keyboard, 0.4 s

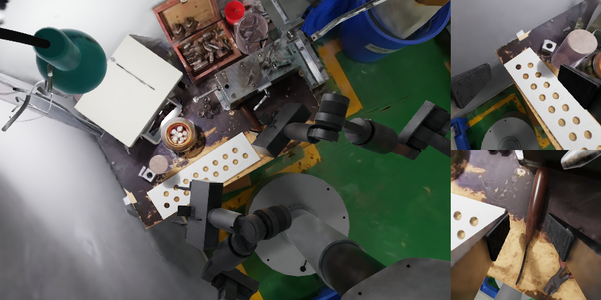R 103 986 110, -39 90 17, 64 14 76, 46. L -137 901 -128, -61 79 5, 9 1 100, 92. Camera 1025, 0 100 3, 100 0 0

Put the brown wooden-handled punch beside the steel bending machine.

R> d1 f15 x1
